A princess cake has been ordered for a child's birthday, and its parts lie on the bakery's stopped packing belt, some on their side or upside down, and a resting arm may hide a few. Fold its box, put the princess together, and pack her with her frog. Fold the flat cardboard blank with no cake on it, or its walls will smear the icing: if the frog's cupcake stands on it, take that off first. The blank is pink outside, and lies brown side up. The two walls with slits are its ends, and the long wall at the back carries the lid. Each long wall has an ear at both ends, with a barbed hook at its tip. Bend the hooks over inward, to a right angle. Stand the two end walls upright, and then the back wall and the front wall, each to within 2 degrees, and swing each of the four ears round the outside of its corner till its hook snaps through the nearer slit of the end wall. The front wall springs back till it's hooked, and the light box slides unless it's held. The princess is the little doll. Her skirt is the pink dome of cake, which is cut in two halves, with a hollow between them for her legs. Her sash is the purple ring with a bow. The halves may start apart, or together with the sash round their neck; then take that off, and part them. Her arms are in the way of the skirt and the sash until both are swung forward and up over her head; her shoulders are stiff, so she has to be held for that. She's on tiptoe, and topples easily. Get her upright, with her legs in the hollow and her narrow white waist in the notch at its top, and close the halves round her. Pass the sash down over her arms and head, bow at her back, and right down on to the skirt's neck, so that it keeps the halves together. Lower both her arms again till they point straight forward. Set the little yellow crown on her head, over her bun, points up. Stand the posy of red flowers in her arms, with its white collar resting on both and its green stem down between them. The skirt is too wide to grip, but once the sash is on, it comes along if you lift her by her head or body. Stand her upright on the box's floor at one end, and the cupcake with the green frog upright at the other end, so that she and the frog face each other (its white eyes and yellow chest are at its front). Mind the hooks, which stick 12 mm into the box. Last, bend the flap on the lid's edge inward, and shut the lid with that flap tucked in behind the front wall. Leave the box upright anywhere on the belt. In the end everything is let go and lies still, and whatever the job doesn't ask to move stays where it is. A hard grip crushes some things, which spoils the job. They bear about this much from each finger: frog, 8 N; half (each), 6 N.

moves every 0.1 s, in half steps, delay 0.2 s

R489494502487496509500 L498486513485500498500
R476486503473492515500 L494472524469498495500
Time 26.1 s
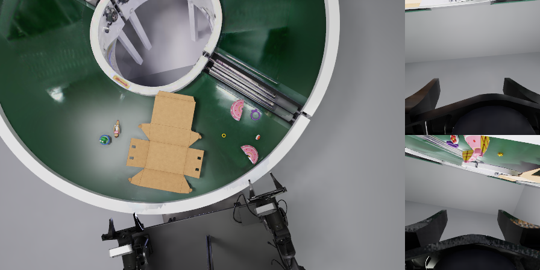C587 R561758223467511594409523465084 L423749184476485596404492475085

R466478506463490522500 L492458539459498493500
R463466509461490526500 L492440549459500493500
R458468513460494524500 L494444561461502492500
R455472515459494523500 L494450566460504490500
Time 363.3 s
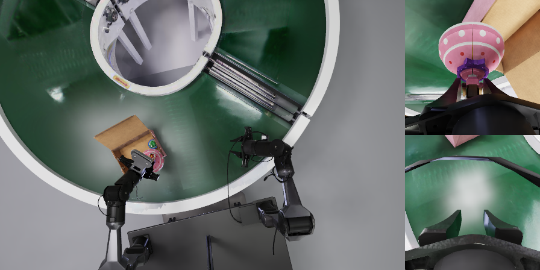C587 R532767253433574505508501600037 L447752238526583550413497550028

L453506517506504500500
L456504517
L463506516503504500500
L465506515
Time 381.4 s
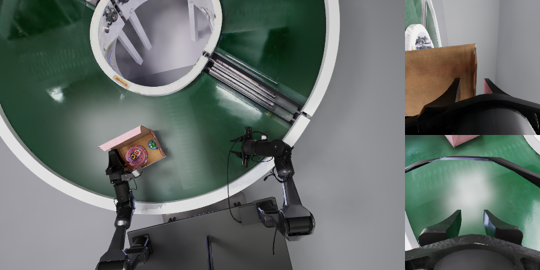C587 R532767253433574505508501600037 L415741248487482597508402483030

L508388509478512474500
L500390537471510475500
L497400558463508476500
L495444576456506477500
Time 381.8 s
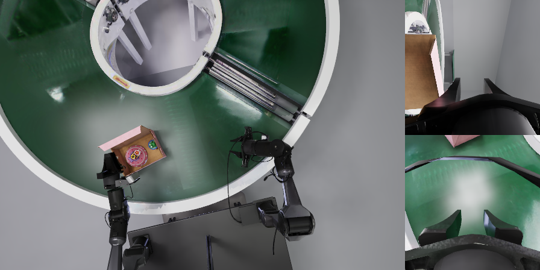C587 R532767253433574505508501600037 L417725247491491599494401490030

L493484583452504481500
L493518562463500485500
L489542552461498486492
L490550549460496487492
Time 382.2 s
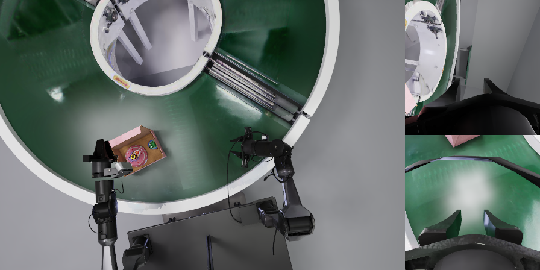C587 R532767253433574505508501600037 L417713259495512599484402511030

L493556543454496487490
L494564532450494485494
L496566517453492488492
L497560508457492490494
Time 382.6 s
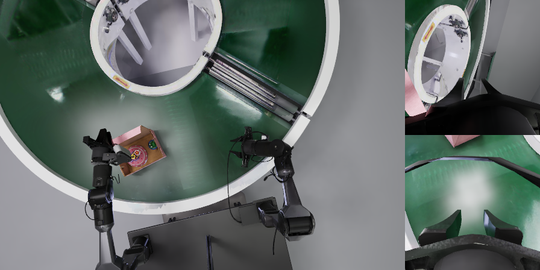C587 R532767253433574505508501600037 L416721267495535594477408533019

L497542500468494494500
L500532497475496495500
L500524497479496497500
L500520497480496496500
